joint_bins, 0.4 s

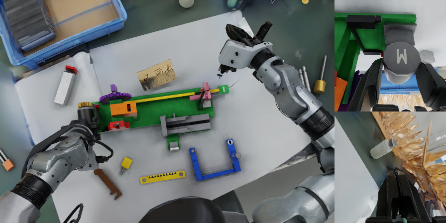R joints -42 -72 28 -5 20 17 12, 407 -225 169, 90 23 -36, 43 -49 76, 0. L joints -109 76 -116 -14 51 -20 -32, 320 163 65, 50 -7 -86, 15 99 1, 40. Camera 155 4 824, 17 -5 -98, -30 -95 0

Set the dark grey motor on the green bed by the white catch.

128 128 128 128 128 128 128 0 127 128 128 128 128 129 128 0
